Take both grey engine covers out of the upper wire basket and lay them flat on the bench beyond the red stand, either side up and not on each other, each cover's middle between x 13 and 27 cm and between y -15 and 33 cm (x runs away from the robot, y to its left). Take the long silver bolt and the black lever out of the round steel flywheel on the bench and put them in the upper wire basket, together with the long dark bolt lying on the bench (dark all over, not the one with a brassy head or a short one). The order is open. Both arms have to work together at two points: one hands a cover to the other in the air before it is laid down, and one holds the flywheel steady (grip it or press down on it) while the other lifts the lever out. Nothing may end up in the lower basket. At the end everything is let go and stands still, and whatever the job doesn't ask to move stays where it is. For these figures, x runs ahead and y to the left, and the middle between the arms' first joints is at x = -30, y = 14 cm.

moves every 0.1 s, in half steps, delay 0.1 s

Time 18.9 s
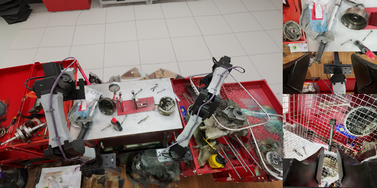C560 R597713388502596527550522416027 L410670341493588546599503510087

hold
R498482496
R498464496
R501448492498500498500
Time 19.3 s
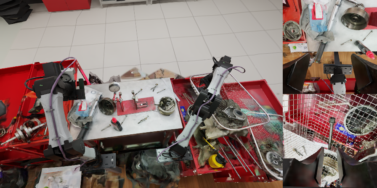C560 R597711387503596527550522416027 L410670341493588546599503510087

R501452484496498498500
R504466464488494495500
R511476449482490493500
R522488435481486489505
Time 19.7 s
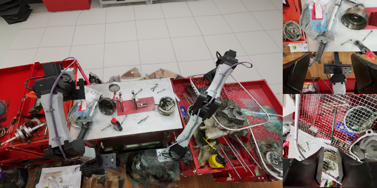C560 R598698385507595530551522417027 L410670341493588546599503510087

R531494426481484487505
R535498420483484487505
R535488418487484485500
R535480420493484484500
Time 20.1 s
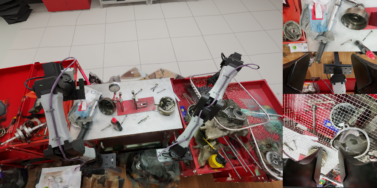C560 R603698374510597521555512418033 L410670341493588546599503510087

R537480426495482484500
R541486431495482484500
R546492437497482482500
R548498439497482482506
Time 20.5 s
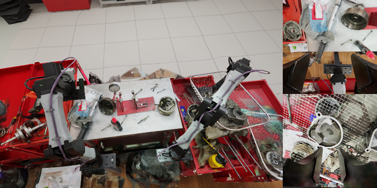C560 R608695360513598515560505420034 L410670341493588546599503510087

R550498445499482482506
R540494469501486482500
R538494476503486482500
R533498480503486484500
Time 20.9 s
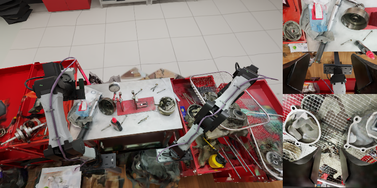C560 R613695349516598513563499423039 L410670341493588546599503510087

R534498478503488486500
R533496480503490486500
R529496486503490486500
R525496492503492486500
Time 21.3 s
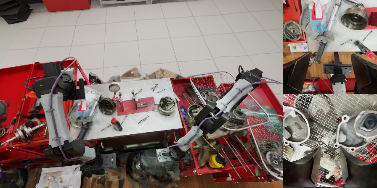C560 R616695344518598512566497425039 L410670341493588546599503510087

R522496493503492488500
R522496495505494488500
R522498495505494488500
R520498493503494488500
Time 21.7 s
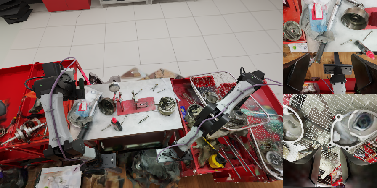C560 R618695341519597511567495426039 L410670341493588546599503510087

R520496499505494488500
R518496505505494490500
R515496509505496490500
R513498511505496490500
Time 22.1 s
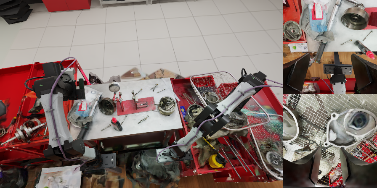C560 R619695339520597511568494427039 L410670341493588546599503510087

R513498511505496490500
R513498511507496490500
R509496511505498492500
R507496509504498494500
